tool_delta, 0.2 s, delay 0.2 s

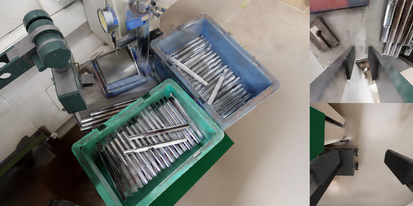R 360 495 -32, -1 100 0, 90 1 -43, 80. L -195 635 319, -1 100 0, 33 1 -94, 22. Camera 668, 1 90 43, 100 -1 0

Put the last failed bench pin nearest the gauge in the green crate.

R499502501500500500500 L497508509500500500498
